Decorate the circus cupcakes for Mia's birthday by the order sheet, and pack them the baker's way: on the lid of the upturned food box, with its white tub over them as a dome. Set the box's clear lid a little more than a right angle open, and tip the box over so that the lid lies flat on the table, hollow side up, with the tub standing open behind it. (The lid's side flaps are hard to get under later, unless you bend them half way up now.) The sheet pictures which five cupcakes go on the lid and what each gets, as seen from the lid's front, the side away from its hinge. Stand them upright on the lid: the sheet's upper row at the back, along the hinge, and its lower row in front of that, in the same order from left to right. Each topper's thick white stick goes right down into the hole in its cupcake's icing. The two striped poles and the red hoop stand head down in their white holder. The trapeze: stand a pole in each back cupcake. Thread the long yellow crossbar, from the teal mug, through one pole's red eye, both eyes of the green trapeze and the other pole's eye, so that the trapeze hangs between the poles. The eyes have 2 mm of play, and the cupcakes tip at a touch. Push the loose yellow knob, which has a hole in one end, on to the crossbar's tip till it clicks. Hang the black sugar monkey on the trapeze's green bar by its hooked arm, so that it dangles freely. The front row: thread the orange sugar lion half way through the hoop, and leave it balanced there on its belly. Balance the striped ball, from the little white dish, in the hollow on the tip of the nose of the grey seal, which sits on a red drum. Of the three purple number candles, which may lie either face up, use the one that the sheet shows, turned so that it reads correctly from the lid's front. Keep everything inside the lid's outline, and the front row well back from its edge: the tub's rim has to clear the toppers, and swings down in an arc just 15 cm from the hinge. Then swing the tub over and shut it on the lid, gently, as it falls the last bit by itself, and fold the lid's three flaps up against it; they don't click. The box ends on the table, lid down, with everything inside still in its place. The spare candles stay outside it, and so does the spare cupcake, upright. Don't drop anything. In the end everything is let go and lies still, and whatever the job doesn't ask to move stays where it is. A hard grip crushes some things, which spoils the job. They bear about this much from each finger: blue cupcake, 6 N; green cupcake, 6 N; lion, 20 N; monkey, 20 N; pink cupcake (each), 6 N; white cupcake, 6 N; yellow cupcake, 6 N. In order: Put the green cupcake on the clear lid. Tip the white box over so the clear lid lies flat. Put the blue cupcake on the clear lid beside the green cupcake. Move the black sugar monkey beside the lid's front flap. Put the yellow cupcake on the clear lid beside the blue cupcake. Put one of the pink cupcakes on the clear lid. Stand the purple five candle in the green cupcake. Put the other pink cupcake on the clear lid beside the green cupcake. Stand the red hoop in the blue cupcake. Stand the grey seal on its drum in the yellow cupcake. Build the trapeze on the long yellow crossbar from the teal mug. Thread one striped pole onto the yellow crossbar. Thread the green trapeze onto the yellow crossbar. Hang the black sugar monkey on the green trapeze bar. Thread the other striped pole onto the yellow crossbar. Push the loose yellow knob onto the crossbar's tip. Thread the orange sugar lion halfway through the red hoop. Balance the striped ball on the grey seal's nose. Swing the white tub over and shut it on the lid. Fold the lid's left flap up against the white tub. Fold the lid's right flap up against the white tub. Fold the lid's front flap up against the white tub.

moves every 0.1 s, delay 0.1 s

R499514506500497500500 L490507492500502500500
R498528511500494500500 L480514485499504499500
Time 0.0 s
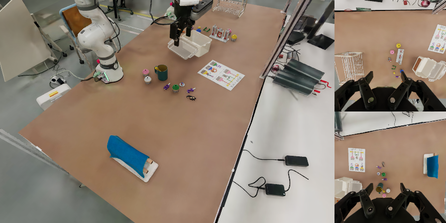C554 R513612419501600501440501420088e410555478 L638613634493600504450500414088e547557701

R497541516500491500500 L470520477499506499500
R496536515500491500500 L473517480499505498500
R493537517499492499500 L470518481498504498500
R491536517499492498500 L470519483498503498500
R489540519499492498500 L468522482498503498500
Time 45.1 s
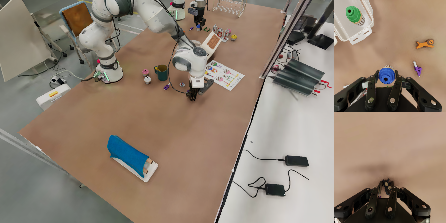C554 R536719428500600500433500426034e448580465 L565704626505600492447509584053e531553702

R499495499 L483480470
R499490499 L482483467
R500487499 L479483460500501501500
R501488499 L482487467
R501487500 L481490464
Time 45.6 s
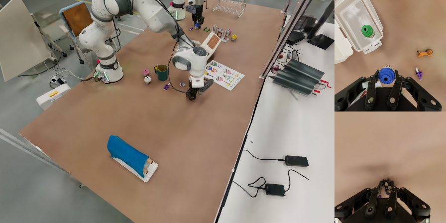C554 R535717428499600500432500426034e448580465 L560696616506599492448510585053e528552704

R501487500 L479493462
R500486500 L476494456
R500488500 L480498463
R500492500 L478500460
R500495500 L477502458
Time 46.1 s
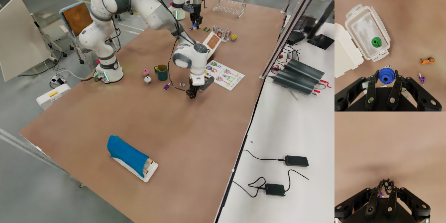C554 R536713428499600500432500426034e447578465 L554691604507599491448511585053e527553701

R500498500 L475502452
L478504461
L477506459
L477508457
L474508451501501502500
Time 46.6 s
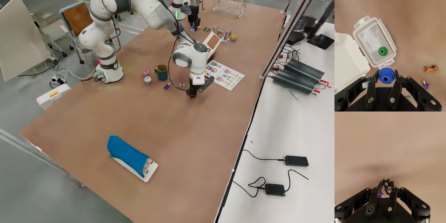C554 R536713428499600500432500426034e446578466 L549689592507599491448511585053e527555694

L478509460
L477512459
L478515457
L477516455
L480516461
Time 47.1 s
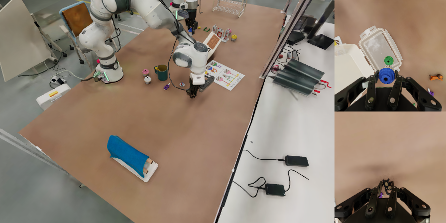C554 R536712428500600500433500426034e446578466 L542689579506599491448511585053e528558685

L482519466
L484521471
L486521474
L486520477
L487518480
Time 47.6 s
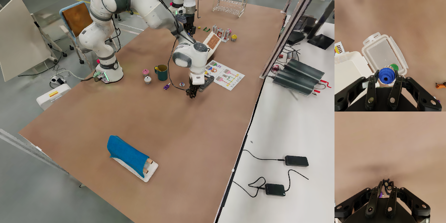C554 R535712428499600500433500426034e446577466 L538694570506599491448511585053e528562676

L488516482
L488515484
L489514485
L488513485
L488513486
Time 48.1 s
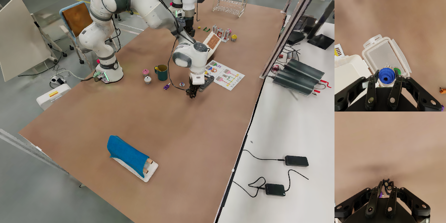C554 R536712428499600500433500426034e446577466 L537697566506599492448510585053e528565672

L489511488
L490510490
L491509492
L492508493
L492508494
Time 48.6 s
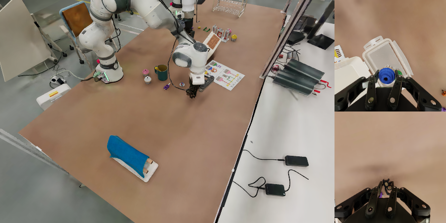C554 R536712428500600500433500426034e446577466 L536698564506599492448510585053e528567670

L492507495
L493507495
L495505496
L497503497
hold
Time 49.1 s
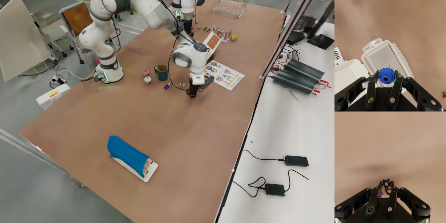C554 R536712428500600500433500426034e446577466 L534700563505600492449510585053e528568668

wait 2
L500498501
L500499502
L500499502
L500499502
L500499502
L500499502
L500499502
L501511503
L502520504
L502527504
L503526501
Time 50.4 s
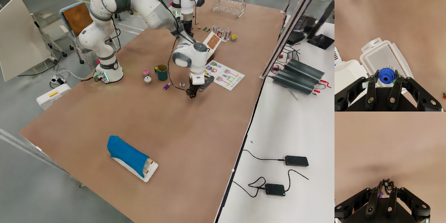C554 R536712428500600500433500426034e446577466 L534702564505600493449509585053e528569667

L504526499
L504523497
L504520496
L504517496
L505515496
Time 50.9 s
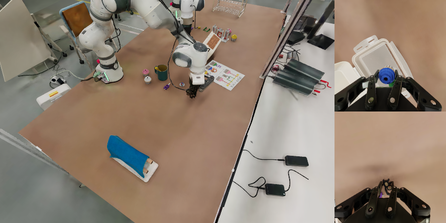C554 R536712428500600500433500426034e446577466 L533709565504600494448508585053e529571664

L505514496
L506514496
L505514496
L505512495
L505509495
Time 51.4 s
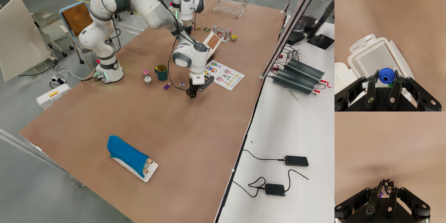C554 R536712428500600500433500426034e446577466 L533713565504600493448508585053e529573662

L505507495
L505505495
L505504495498501498508
L504504496499501499508
L503504497499501499505
